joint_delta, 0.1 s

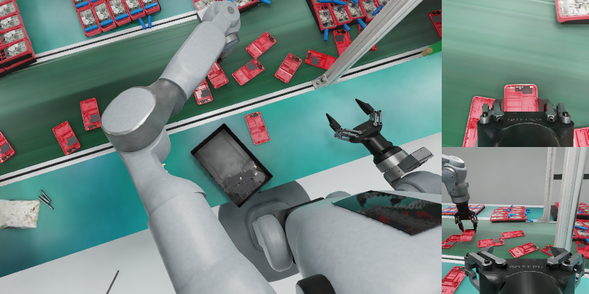R joints -131 75 35 133 11 6 -4, 303 -217 181, 95 16 -26, 16 -99 -2, 102. L joints -1 -71 60 -57 -140 29 -63, 640 96 28, 25 6 -97, 20 -98 -1, 61. Camera 179 201 805, 18 -6 -98, -30 -95 0

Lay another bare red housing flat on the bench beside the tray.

L505547496344485429440490
